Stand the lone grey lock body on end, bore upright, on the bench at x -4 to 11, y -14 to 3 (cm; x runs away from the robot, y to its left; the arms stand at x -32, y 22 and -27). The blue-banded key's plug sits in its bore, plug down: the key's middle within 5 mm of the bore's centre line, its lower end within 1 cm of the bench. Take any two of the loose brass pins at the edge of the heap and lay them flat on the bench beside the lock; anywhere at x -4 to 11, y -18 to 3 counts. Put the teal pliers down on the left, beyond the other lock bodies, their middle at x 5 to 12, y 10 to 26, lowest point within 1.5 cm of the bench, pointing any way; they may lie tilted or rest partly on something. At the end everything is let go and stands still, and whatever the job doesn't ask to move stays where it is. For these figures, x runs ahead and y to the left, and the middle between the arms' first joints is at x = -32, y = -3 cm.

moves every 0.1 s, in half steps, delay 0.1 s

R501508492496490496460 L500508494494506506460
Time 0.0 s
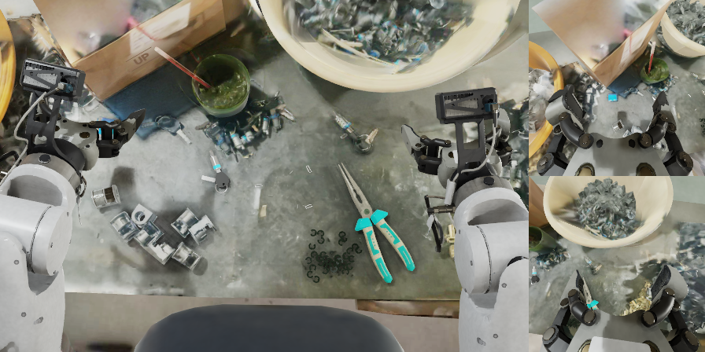C580 R568743317491561579599497513116e578734195 L451736325518560578598498478115e431731203

R503514484493480490460 L499516488487512513460
R514530467485464481460 L497530476475524524460
R517542453478450475460 L496542468466534534460
R529546450478444469460 L492546464464538538460
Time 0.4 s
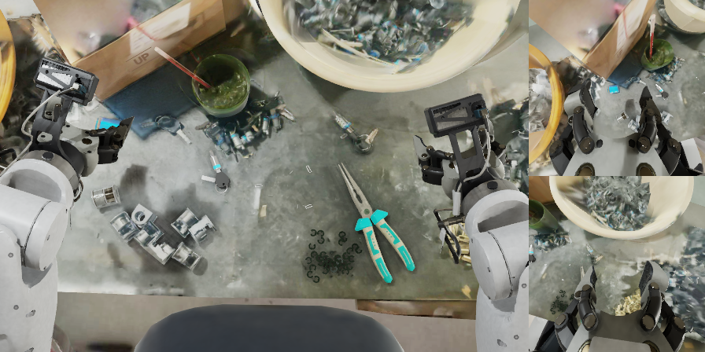C580 R569749309477571567590488543056e588731195 L451744318519577561591510459056e421727211

R529546448478442469468 L496546466464540538473e398462568
R529546448476442469484e607444513 L494548464462540538489e325406593
R529544450476444469495e612432521 L486550463461540545500
R529546448476442467500 L476550463461540549500
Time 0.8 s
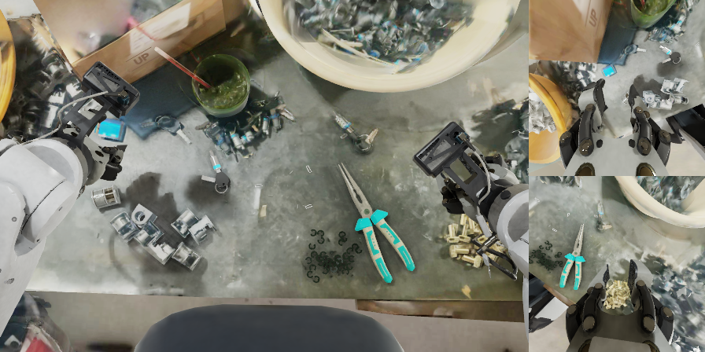C580 R572756299469583546565483574033e604723197 L452754310512593535575515435037e403715226

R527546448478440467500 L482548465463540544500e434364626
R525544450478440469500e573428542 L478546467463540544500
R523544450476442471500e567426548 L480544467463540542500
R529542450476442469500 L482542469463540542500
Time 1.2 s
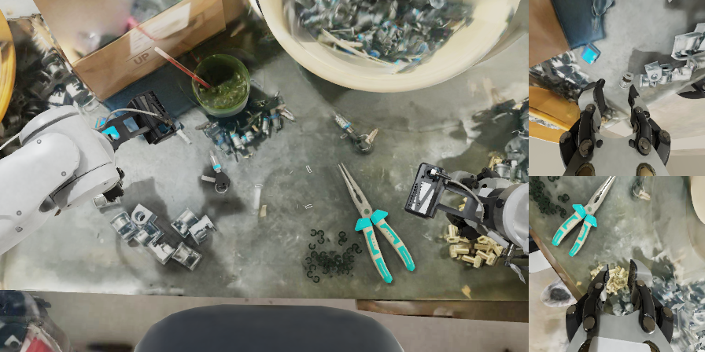C580 R577766287475596515518489598033e620707206 L449766299487599503545509411037e395690251

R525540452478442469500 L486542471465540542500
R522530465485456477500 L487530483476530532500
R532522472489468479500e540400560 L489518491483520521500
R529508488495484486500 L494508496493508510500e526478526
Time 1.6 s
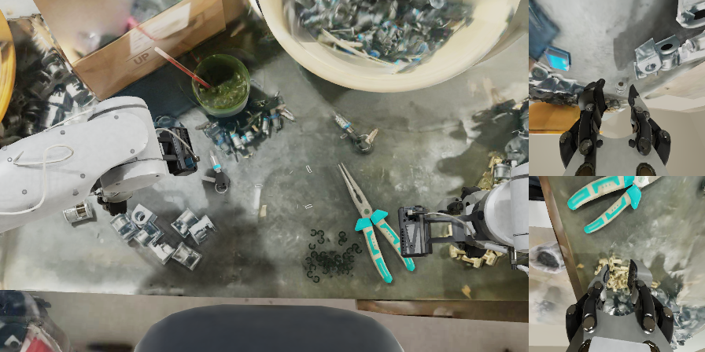C580 R579772280484599499490499600033e627695215 L447772295469595491527500404037e402681264

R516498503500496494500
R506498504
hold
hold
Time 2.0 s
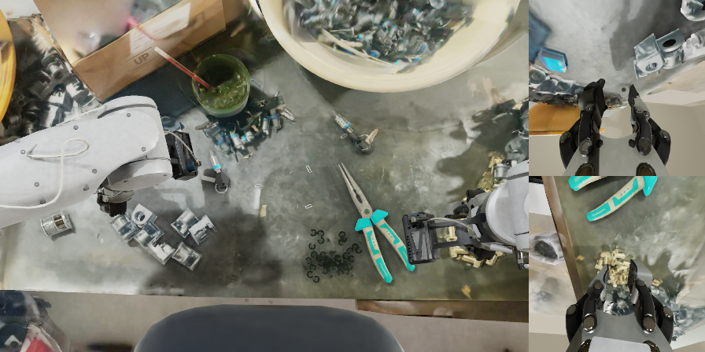C580 R581772281487599499488499599033e629690218 L447772295467594491526500403037e404679266

hold
L483500491500496500500
L467500482500494500500
L430500464500488500500
L405500450500484500500e431458454
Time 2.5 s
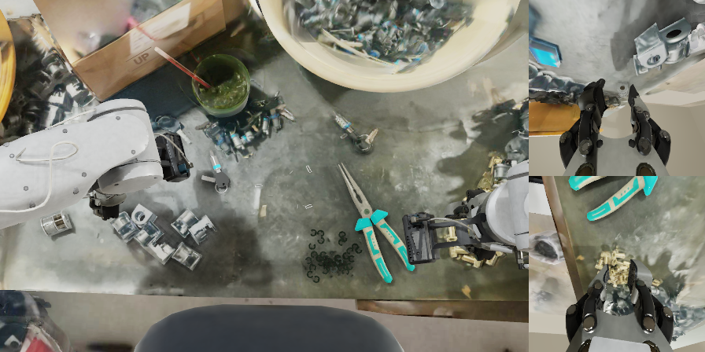C580 R581772281487599499488500599033e629690218 L438772290469594489532500405037e398676262

L415500455498484502500e446456463
L440496472498490502500
L473498488
L490500495
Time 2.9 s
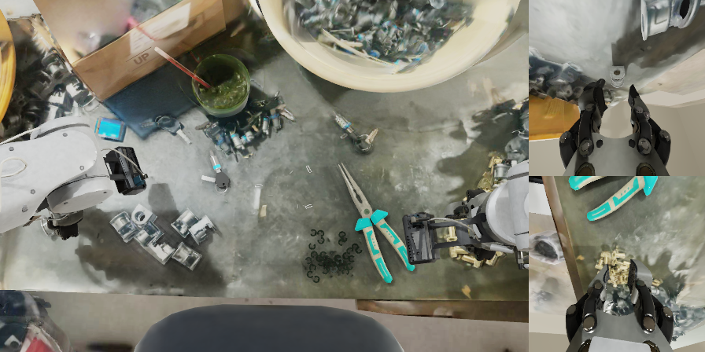C580 R581772281487599499488500599033e629690218 L428772285468594487538499407037e391672257

hold
hold
R500512500 L500506498
R498522502500498500500 L500512498
R498534498 L498524498
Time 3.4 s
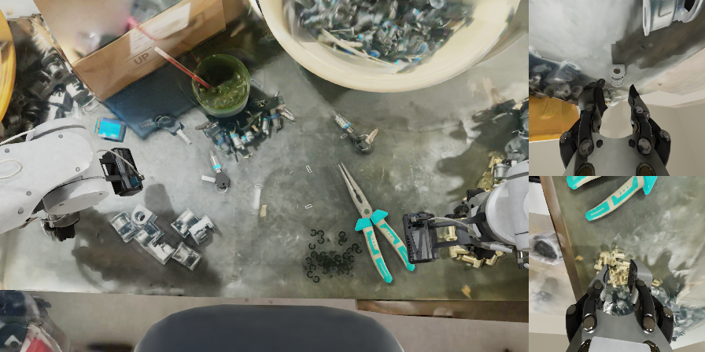C580 R581775281487599499488499599033e628691218 L428774285469594487538500407037e392672258

R498540498500496500500 L498534500e515496517
R498536498 L498534498e517494521
R498528498 L496528500
R498520500e499492514 L496520500
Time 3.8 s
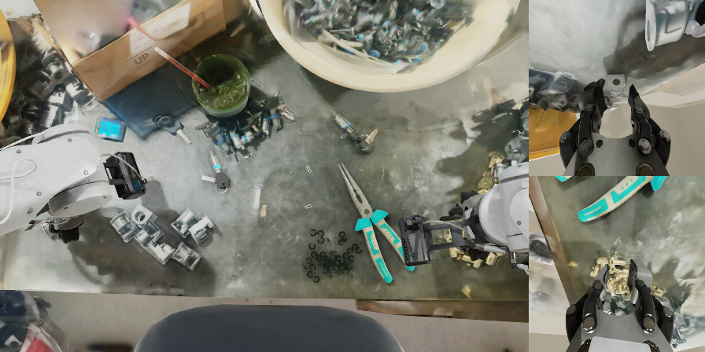C580 R580781281487599499486499599033e628692220 L428780285469594487538499407037e394672260

R498516500e501488516 L498516498
R504508506 L498510498
R504504506 L500506500e511486511
R500502502500500500467 L500502500500500500463e509484511
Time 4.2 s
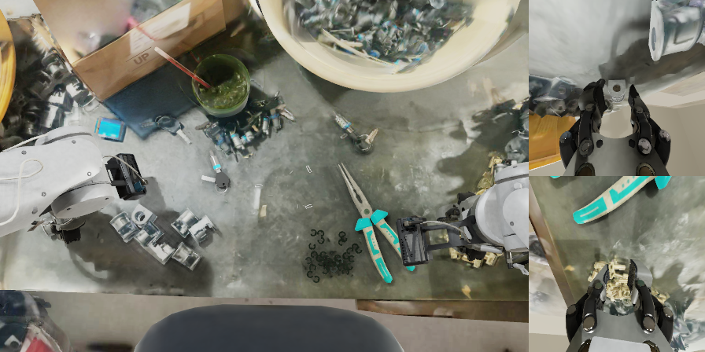C580 R581782281487599499486500599033e627691221 L428782285469594486538499407037e394673260

R500500500500500500467 L496498502502502502463
R498500500500500500478 L498500500502500502473
R498500500500500500478 L500500498500500500473
R498500500500500500478 L500500500500500500473
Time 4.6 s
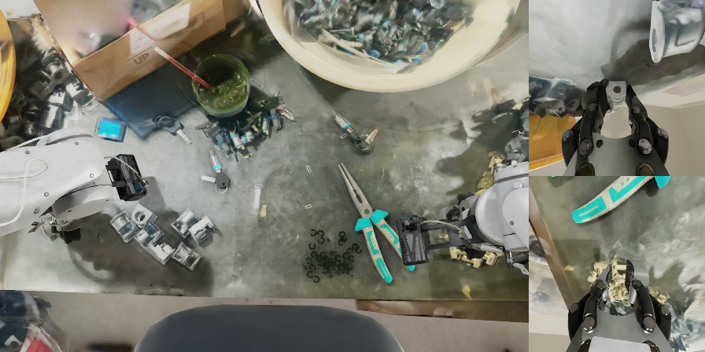C580 R581783281487599498486500599022e628691221 L428782285468594487537500407027e395671261

R498488500 L500484500
R498474500 L498470502
R500444502e514462501 L498442502
R502424504e518452499 L500418502
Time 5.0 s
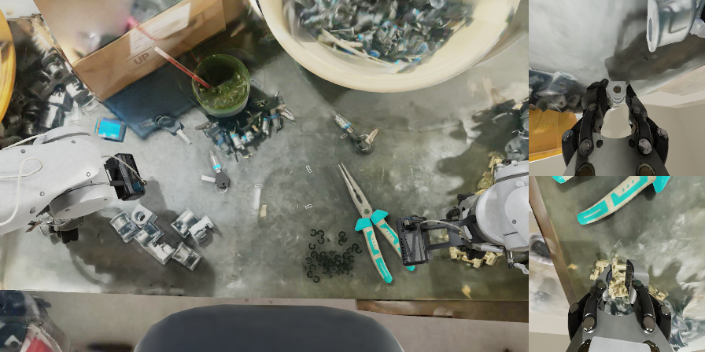C580 R580778280487599497487501599022e628689221 L428776285468594487537499407027e394668261

R506432508 L504430506e488450493
R504454506 L504452506e496456500
R502478502 L498476502
R500492502 L498492500
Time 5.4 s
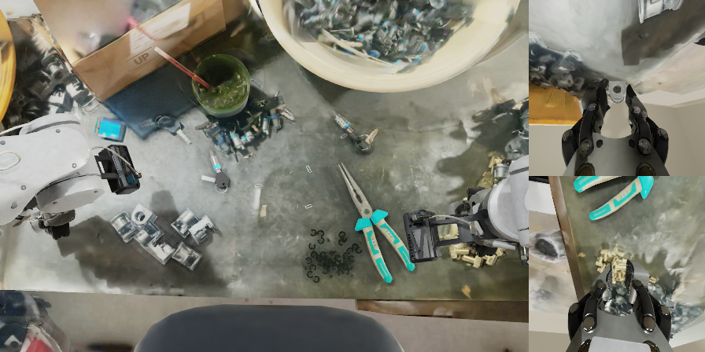C580 R581768281487599498487500599022e630684221 L428765286469594488537500407027e392661259

L496500496
hold
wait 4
R486500505500508500490 L522500507501502488490
R473500512500518500490 L543502511505504478490
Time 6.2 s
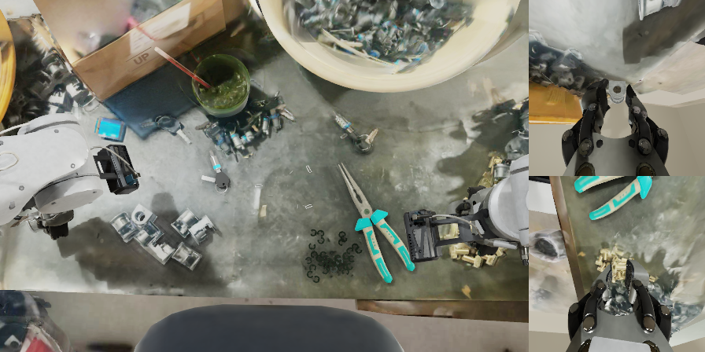C580 R580768282488599499489500599022e629685222 L429765285471595488537499407027e391661258

R439502526500534502490 L586500525509508455490
R416504535500548500490 L618502531512510439490
R400506540500552502490 L628500534514510433490
R394506543500554502490 L628502532514512433490
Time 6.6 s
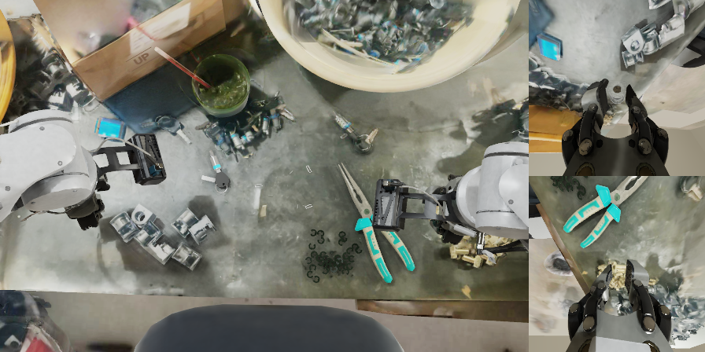C580 R564768289489599504528499596022e623691232 L455765292516599498527493404027e388663256

R395506545500556502490 L626502534512510433490
R391504545500556502490 L624502532512510433490
R392504543500556502490e426528573 L626502532512510433490e512562503
R393506545500556502490e422518573 L628504530512512431490e527576510
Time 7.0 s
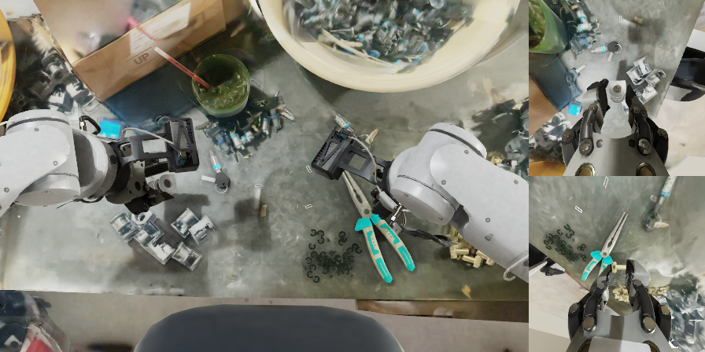C580 R546769296491599508562500578022e611698243 L478764298556583503516493402027e390670256

R397506545500554500490 L628506530512510431490
R396506543500554500490 L628506528510510433490
R420526531502538502490 L612518525508510443490
R445544521502524502490e445510525 L596532522509508451490
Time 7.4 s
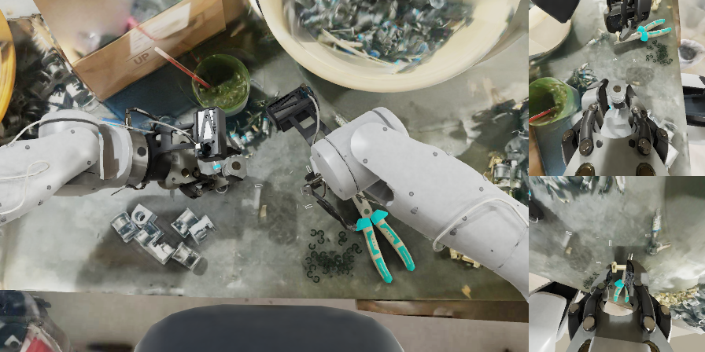C580 R526773305493599512587500549022e596702254 L506764305590543503505497400027e401688260

R478558507498512500490e471506514 L553556513504504474490e574582503
R494556502 L520574501500502492490e558566494
R502538500 L504552502
R500522494 L504526500
